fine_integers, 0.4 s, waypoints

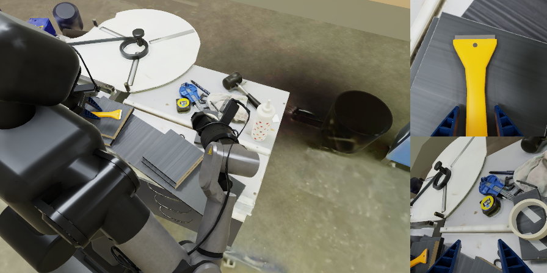R 384 -182 222, 55 67 -50, 31 -72 -62, 38. L 254 221 93, 30 -44 -85, -82 -57 0, 35. Camera -38 -477 926, 44 30 -85, 56 -83 0
38392,-18173,22185,-22203,-964,-8607,3840,25384,22064,9302,24801,-12877,7069,3533

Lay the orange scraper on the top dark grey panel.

38391,-18152,22200,-22206,-968,-8620,3817,26719,23346,14876,25084,-12733,7252,3642
